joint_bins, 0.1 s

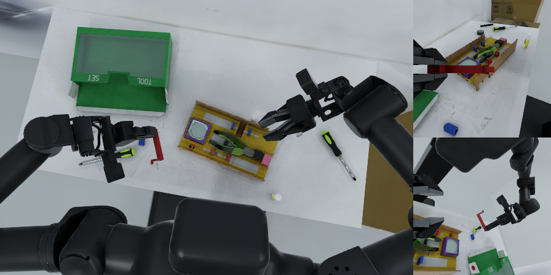R joints -69 -60 79 -105 -62 29 74, 323 -102 284, -52 77 -37, 81 31 -49, 37. L joints 54 74 31 -126 -37 -37 -26, 273 225 179, 27 -64 -72, -30 66 -69, 14. Camera 153 29 1191, 13 3 -99, 17 -98 0

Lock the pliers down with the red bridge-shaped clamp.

128 128 128 128 128 128 128 91 120 135 116 119 107 140 153 0
